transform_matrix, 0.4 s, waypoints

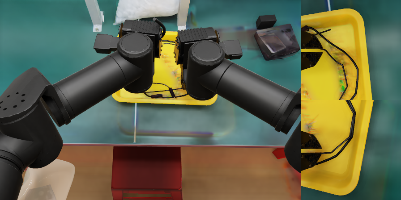R 509 -98 27, 0 1 -100, -99 -15 0, 9. L 526 32 45, 0 -1 -100, 99 -14 0, 9. Camera 147 2 855, 35 2 -94, 1 -100 -1
right matrix: 0.153 -0.988 0.002 0.509 -0.988 -0.153 0.009 -0.098 -0.009 -0.003 -1.000 0.027; gripper: 0.009
left matrix: 0.144 0.990 -0.004 0.526 0.989 -0.144 -0.011 0.032 -0.012 -0.002 -1.000 0.045; gripper: 0.009

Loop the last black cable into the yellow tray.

right matrix: 0.403 -0.915 0.003 0.516 -0.915 -0.403 0.000 -0.115 0.001 -0.003 -1.000 0.026; gripper: 0.050
left matrix: 0.399 0.917 0.002 0.530 0.917 -0.399 -0.003 0.050 -0.003 0.003 -1.000 0.047; gripper: 0.050
